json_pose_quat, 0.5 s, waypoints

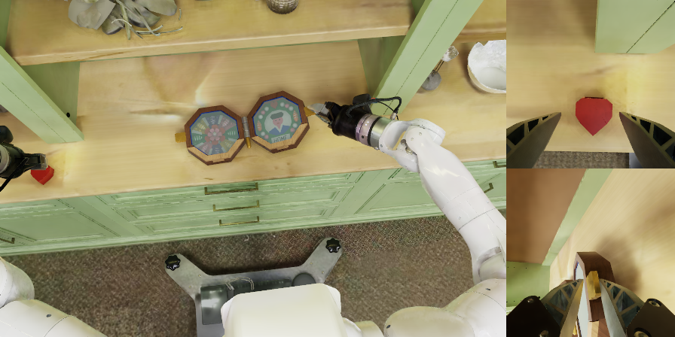R 573 -176 288, 62 62 -47, -15 -50 -85, 20. L 510 569 257, 25 0 -97, -1 -100 0, 66. Camera 89 35 1233, 34 -4 -94, -11 -99 0
{"right": {"position": [0.573, -0.176, 0.288], "rotation": [0.445, -0.828, 0.228, -0.254], "gripper": 0.020}, "left": {"position": [0.510, 0.569, 0.257], "rotation": [0.001, 0.992, -0.005, 0.128], "gripper": 0.066}}

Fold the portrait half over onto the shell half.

{"right": {"position": [0.574, -0.132, 0.361], "rotation": [0.326, -0.853, 0.164, -0.373], "gripper": 0.016}, "left": {"gripper": 0.067}}
